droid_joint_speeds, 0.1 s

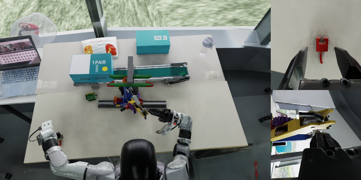R joints -40 -18 -21 21 -16 -88 48, 282 -55 227, 25 93 27, -20 -22 95, 0. L joints -57 92 -63 45 -75 63 -30, 206 433 35, 18 6 -98, 34 -94 0, 46. Camera -30 8 1063, 45 0 -90, -3 -100 -2

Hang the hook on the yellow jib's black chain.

[0.00, 0.00, 0.00, 0.00, 0.00, 0.00, 0.00, 1.00, 0.01, -0.17, -0.06, 0.19, 0.12, -0.12, -0.17, 0.44]
